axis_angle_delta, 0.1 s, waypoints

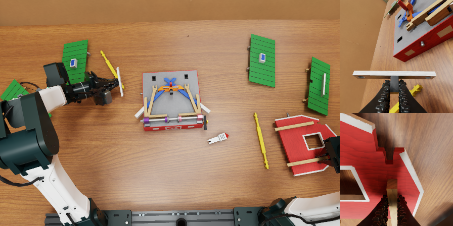R 171 -447 52, -3 23 -97, -99 -15 0, 10. L 449 219 79, 42 -85 -31, -64 -3 -77, 9. Camera 67 33 789, 35 0 -94, -2 -100 0

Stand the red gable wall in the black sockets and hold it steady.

right position: 6.1 0.5 4.1; rotation: -0.65 -0.37 0.66 17.9; gripper: 0.0
left position: 0.0 0.0 0.1; rotation: -0.14 0.96 -0.22 0.5; gripper: 0.0
